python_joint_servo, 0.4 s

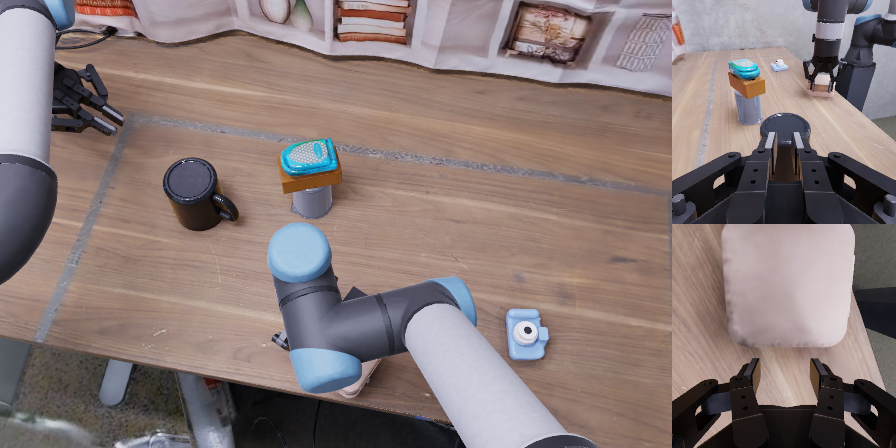R joints -156 -73 119 -136 -90 139, 395 78 52, 0 0 -100, -91 42 0, 45. L joints -159 -32 39 -38 -138 156, 632 443 188, -26 -90 -35, -96 28 0, 15. Camera 93 -21 1045, 44 8 -90, 17 -99 0
right.servo_j([-2.715, -1.280, 2.082, -2.372, -1.569, 2.434])
right.gripper.move(0.045)
left.servo_j([-2.769, -0.564, 0.680, -0.656, -2.411, 2.718])
left.gripper.move(0.015)

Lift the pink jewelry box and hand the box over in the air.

right.servo_j([-2.714, -1.238, 2.096, -2.422, -1.569, 2.436])
